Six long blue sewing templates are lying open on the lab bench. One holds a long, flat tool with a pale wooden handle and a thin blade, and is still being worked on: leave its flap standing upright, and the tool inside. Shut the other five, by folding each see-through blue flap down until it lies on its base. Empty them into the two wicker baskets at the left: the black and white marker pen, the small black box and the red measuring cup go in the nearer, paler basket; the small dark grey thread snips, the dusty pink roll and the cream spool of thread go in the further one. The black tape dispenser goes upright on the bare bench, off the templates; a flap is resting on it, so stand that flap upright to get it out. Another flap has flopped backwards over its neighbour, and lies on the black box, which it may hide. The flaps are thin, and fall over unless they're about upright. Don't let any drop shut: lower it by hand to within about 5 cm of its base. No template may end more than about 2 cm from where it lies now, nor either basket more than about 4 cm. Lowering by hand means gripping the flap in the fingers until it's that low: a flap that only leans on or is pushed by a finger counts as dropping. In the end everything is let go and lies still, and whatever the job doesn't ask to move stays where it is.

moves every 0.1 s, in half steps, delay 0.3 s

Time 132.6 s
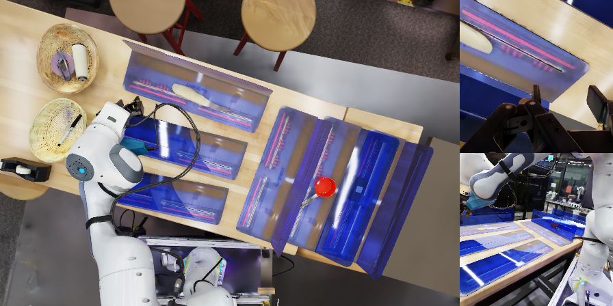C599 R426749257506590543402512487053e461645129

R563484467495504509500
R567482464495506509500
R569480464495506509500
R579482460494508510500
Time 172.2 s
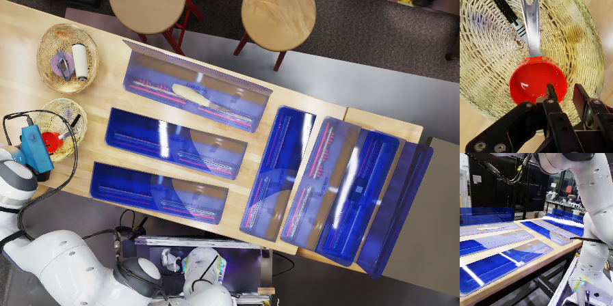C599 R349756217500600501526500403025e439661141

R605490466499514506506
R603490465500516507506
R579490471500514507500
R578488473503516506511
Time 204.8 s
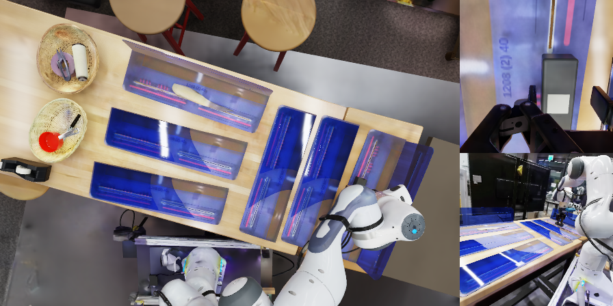C599 R616773179499600500405499530060e517660131

R509498505
R507496504
R503496502
hold
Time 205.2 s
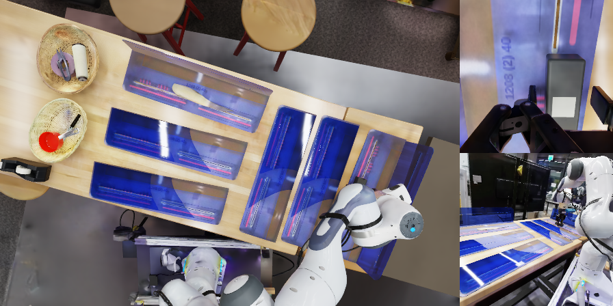C599 R617774179500600500405500530060e518661132

hold
R496500500
R494500499
R496500500
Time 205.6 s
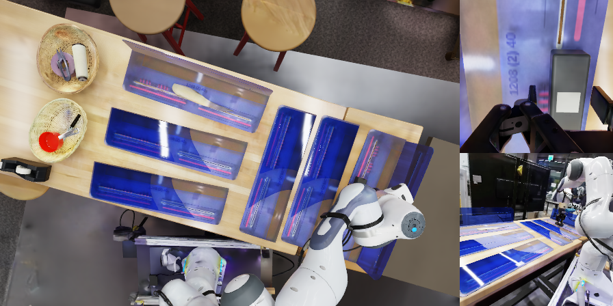C599 R617774180500600500405500530060e518661132

R497500498
R497500498
R497500498
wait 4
R500498500500502500460
R500498500500502500460
R500498500500502500460
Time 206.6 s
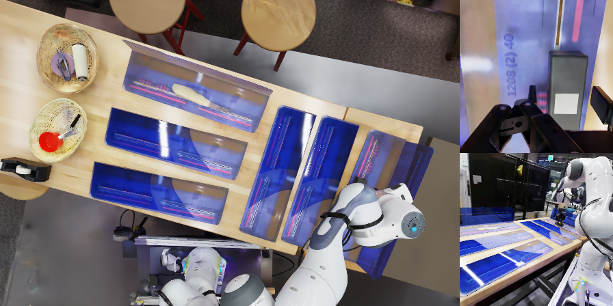C599 R617774180500600500405500530059e518661132

R500498500500502500460
R500498500500502500462
R500500500500502500466
R500500500500502500466
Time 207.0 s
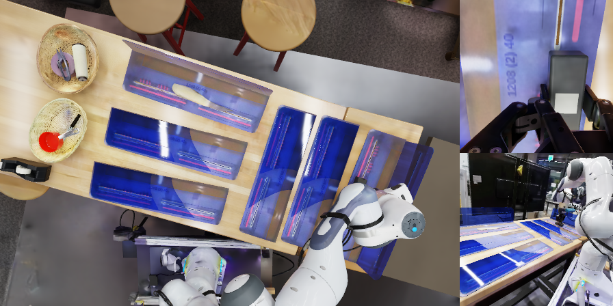C599 R617774180500600500405500530035e518661132

R500500500500502500466
hold
hold
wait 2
R498468499
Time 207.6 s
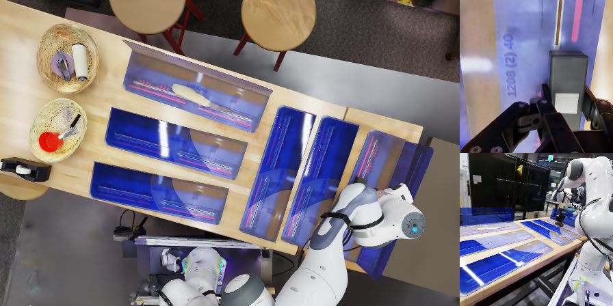C599 R617774180500600500405500530035e518661132

R497438501
R468436507
R438440511
R420454511
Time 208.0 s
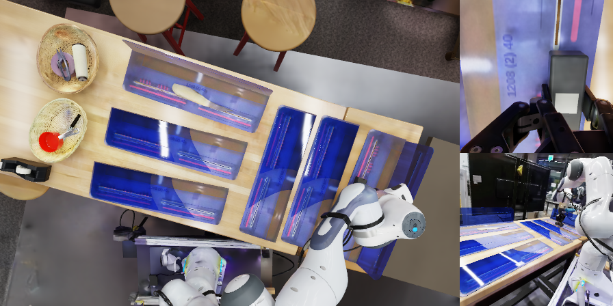C599 R617772180499600500405499531035e517660131

R399470511
R388480507
R385482503496500495490
R410484496497500494490
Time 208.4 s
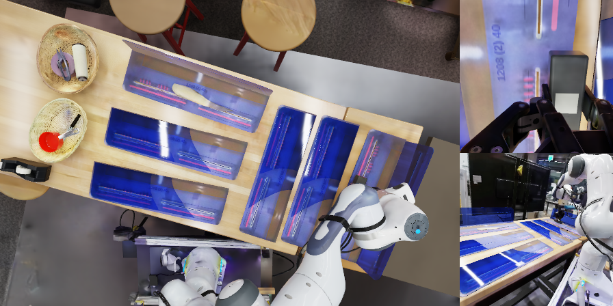C599 R609766185498600501405497532035e512656130

R411484497500500493490
R410484499500500493490
R402484501500500493490
R419486500498498492490
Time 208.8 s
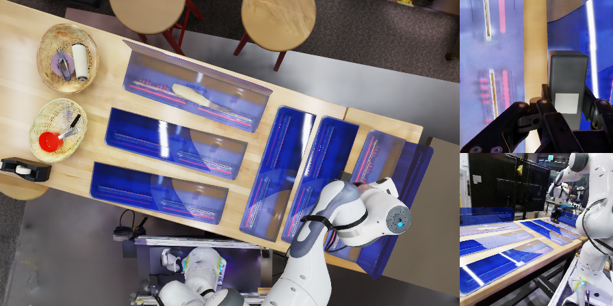C599 R597765187496600500406497533035e506651128

R416484502501498491490
R413484503501498491490
R403486504501498491490
R419486500501498491490
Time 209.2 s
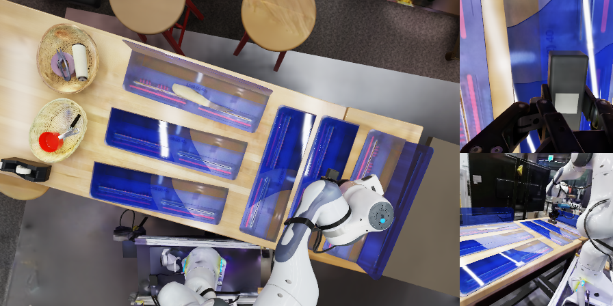C599 R585764190496600500406496534035e501647125

R417486500501498491490
R414486501501498491490
R406486503501500491490
R423486502501498491490
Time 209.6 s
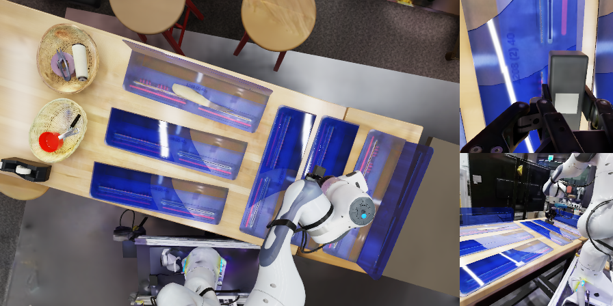C599 R574763193496600500406497534035e496644122

R420486502502498492490
R417484503502498492490
R409486505502498492490
R426486501501498491490
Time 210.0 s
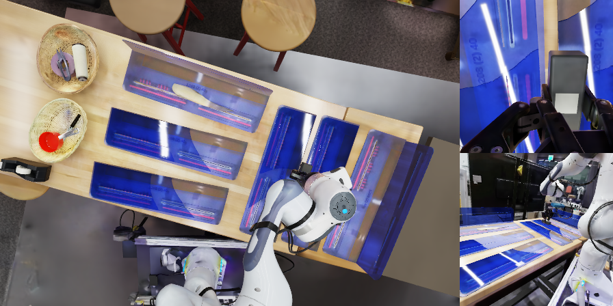C599 R562763196496600499407497535035e491642119

R423486502501498491490
R420488502503498490490
R411488506503498490490
R427488502503498490490
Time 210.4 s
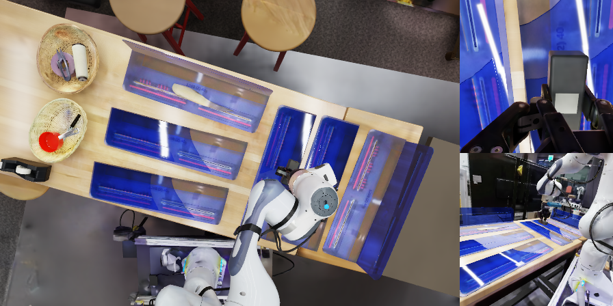C599 R550762198496600499407497536035e487640116

R425488503502498492490
R423488502502498492490
R414488506502498492490
R428488500502498492490
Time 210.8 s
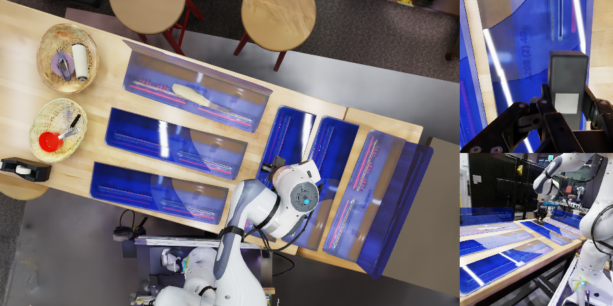C599 R538761201496600499407497537035e484639114

R426488501503498490490
R423488502503498490490
R415488504503500490490
R432488502504498493490
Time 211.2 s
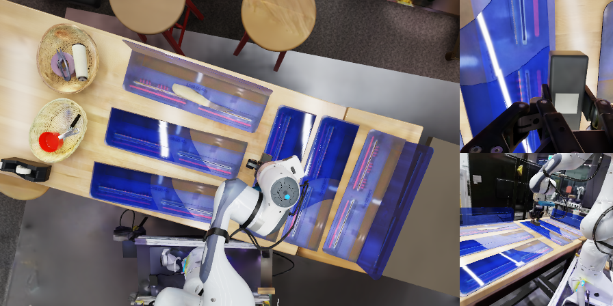C599 R527760204496600498407497537035e481638111

R429488503504498493490
R428488505504498493490
R415488507504500493490
R429490503504498493490
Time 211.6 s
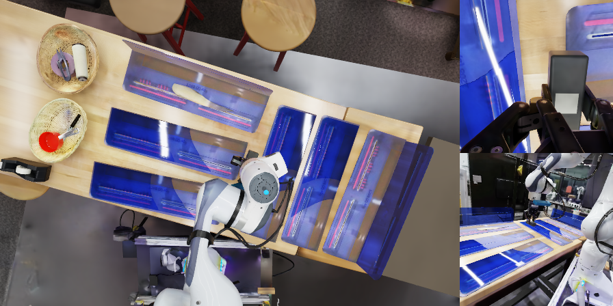C599 R515759207497600498408498538035e478638110

R427490502504498493490
R425490503504500493490
R416490505503500495490
R432490502503500495490
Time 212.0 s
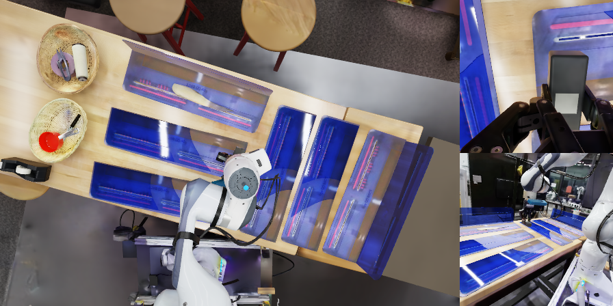C599 R504758210497600498408498538035e476637109

R429490503503500495490
R425488505503500495490
R416486509
R432486507
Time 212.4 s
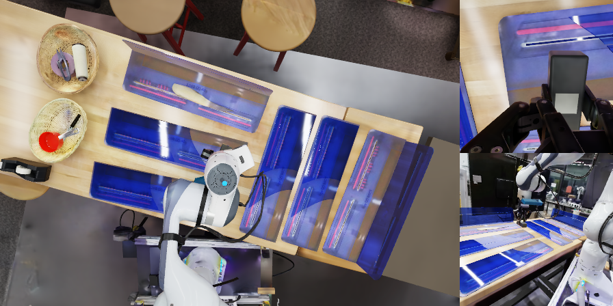C599 R492758212498600498408499539035e474637109

R430484510
R428484514
R417484517502500497490
R433488512
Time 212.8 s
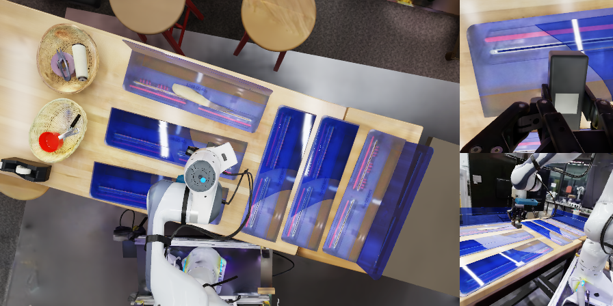C599 R481757214498600499408499540035e472637109

R428490514
R427492515
R416494521499500497490
R432496518
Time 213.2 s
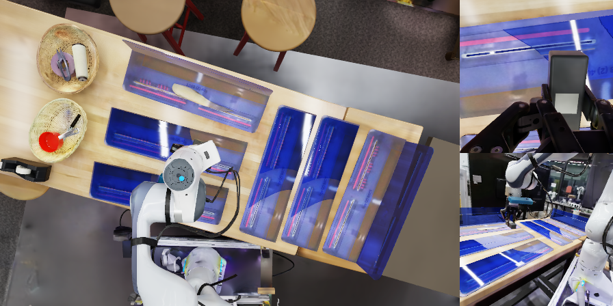C599 R469755216499600500409499540035e471637109

R429496519
R426496520499500497490
R417496524
R433496519
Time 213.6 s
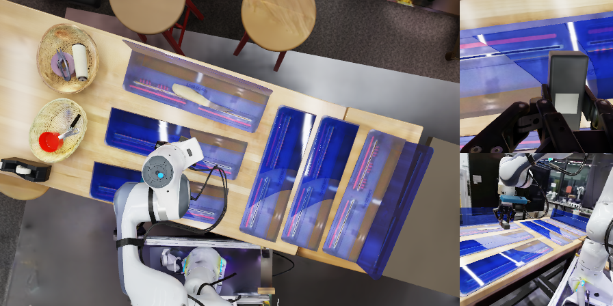C599 R458754219498600500409498541035e469638111

R431496520499500495490
R430496522
R421496526
R437498521
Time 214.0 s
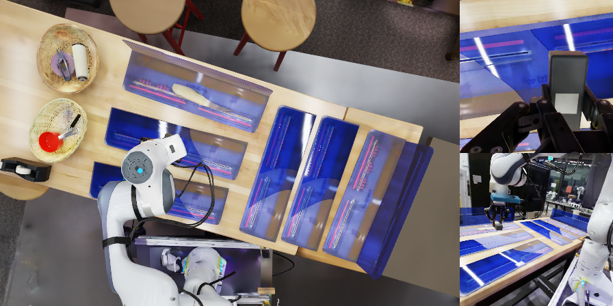C599 R446753221497600500409497542035e468639114

R434498522500500496490
R430498525
R421496529500500493490
R436498523500498493490
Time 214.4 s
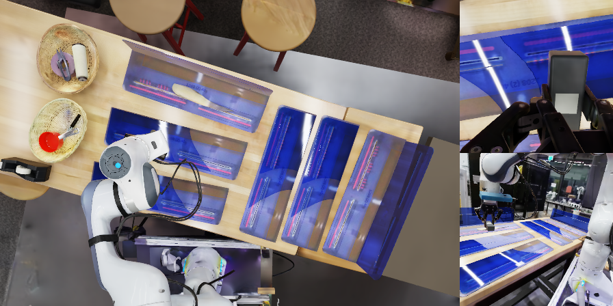C599 R434753224497600500410498543035e467640118

R430498525500498493490
R428498525501500494490
R419496529501500494490
R435498525501498494490
